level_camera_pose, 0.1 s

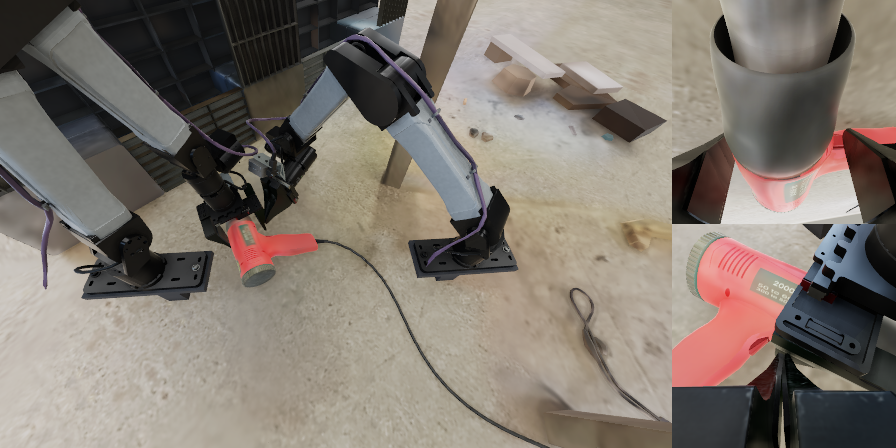R -150 508 330, -53 28 -80, -83 -1 55, 0. L -203 536 300, 17 98 -2, 86 -14 50, 86. Camera 572, 4 85 53, 100 -4 0
R462627333447528420417499555000 L449634325517598498586486550086

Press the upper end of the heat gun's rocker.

R466634334447531421417502556000 L448636326514599497586490550087
